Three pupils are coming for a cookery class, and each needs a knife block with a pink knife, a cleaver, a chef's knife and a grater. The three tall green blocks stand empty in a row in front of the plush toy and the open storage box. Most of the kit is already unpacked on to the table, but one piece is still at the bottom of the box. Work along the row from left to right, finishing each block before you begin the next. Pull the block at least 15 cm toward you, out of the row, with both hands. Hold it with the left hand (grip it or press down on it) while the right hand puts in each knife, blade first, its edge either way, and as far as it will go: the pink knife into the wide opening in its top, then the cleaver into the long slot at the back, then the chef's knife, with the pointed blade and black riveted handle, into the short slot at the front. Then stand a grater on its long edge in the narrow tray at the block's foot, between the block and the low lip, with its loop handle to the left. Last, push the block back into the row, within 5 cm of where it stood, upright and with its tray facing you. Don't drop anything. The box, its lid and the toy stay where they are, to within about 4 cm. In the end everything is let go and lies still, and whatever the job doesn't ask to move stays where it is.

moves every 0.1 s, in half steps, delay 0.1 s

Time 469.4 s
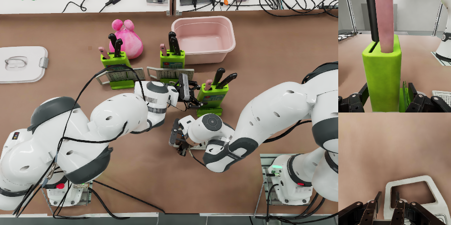C571 R510756289470595491522516596028e594604288 L544728346593536508508501400071e440620271

L503474512
L503474510
L503476506
L500482502
L500488500
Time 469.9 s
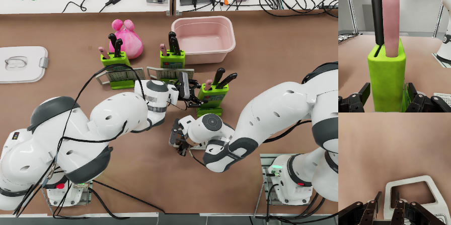C571 R510756289470595491522516596028e594604288 L545726348593535508509501400071e440620271

L498492498
R500482498494500503500 L498496498
R500462498488500503500 L496500497
R502444500488500503500 L489500495
R508432503494496501500 L481498496
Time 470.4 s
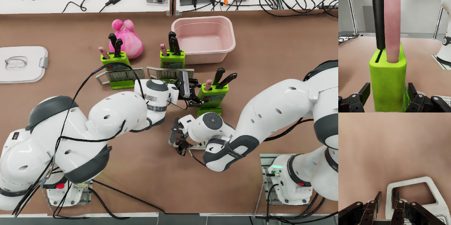C571 R508753289468594487524521595028e597603290 L545725348594534508509500400071e439619271

R517416508504494498500 L467490494
R523400507511492495500 L453484494
R529402504515490494500 L451482492
R538398511519490494500 L444478487502504502500
R545396519523492493500 L439478481504508503500
